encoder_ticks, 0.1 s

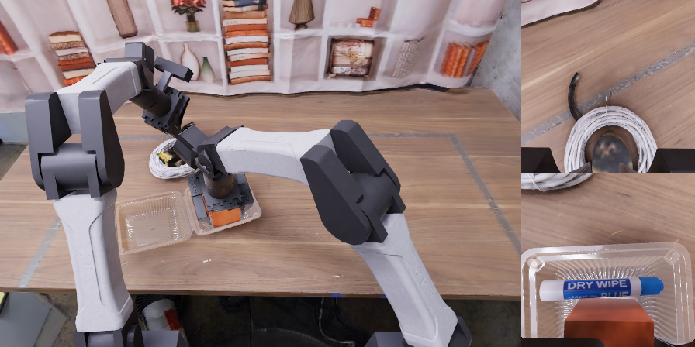R joints 51 131 105 -46 13 30, 314 111 16, 35 9 -93, 32 -95 3, 74. L joints 4 124 108 -42 15 30, 518 261 96, 53 -23 -82, -49 -87 -7, 31. Camera -132 16 638, 68 2 -73, 1 -100 -2
2626,3538,3246,1519,2191,2386,74,2093,3462,3280,1569,2223,2390,31

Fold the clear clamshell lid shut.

2624,3544,3224,1537,2182,2375,74,2113,3342,3178,1597,2245,2415,0
